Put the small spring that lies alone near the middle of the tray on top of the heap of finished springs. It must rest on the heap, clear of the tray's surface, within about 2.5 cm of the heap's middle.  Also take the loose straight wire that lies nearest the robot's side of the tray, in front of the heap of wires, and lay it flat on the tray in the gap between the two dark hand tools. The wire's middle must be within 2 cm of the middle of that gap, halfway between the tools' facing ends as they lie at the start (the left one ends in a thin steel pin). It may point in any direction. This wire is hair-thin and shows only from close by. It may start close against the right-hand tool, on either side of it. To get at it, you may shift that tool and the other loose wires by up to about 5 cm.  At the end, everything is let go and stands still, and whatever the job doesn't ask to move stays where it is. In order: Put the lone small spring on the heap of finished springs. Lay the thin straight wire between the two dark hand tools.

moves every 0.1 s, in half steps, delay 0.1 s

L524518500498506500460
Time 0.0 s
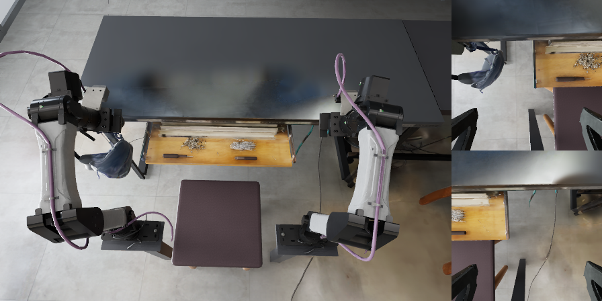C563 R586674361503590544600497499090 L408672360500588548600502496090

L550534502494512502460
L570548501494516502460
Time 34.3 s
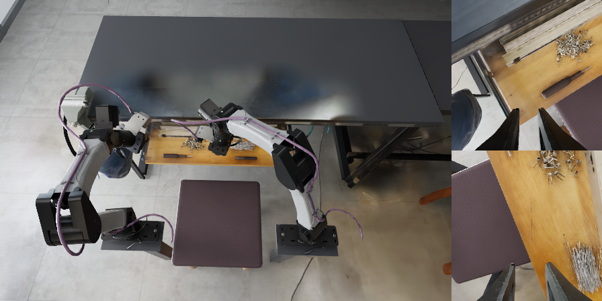C563 R492725366487599505533500594025 L424710369529581551585503448016

hold
hold
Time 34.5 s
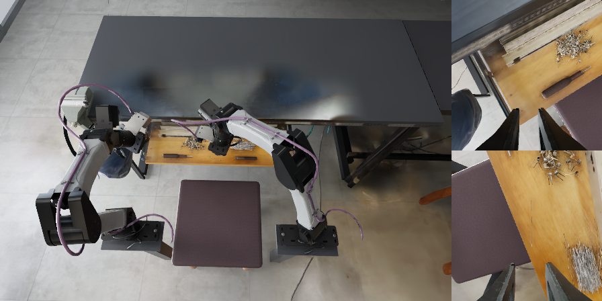C563 R492725366487599505533500594025 L424710369529581551585503448016

hold
hold
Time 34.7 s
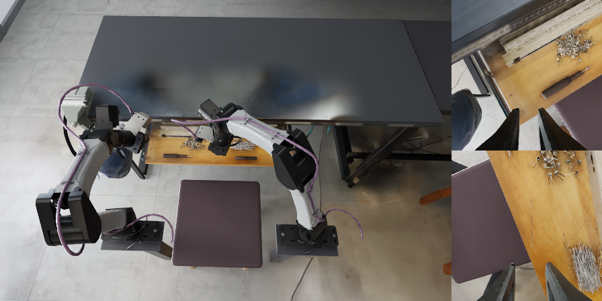C563 R492725366487599505533500594025 L424710369529581551585503448016

hold
hold
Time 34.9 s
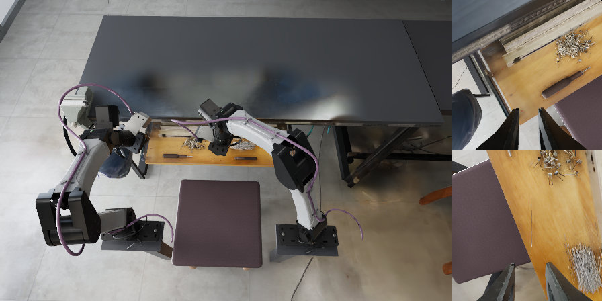C563 R492725366487599504533500594025 L424710369529581551585503448016

hold
hold
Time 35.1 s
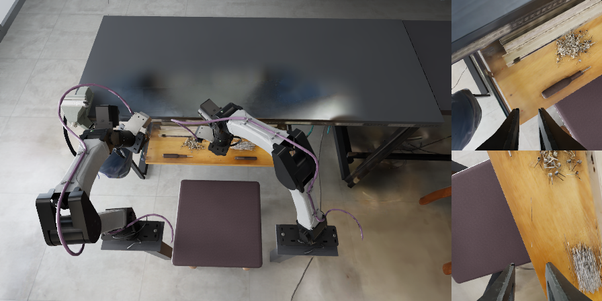C563 R492725366487599504533500594025 L424710369529581551585503448016

done
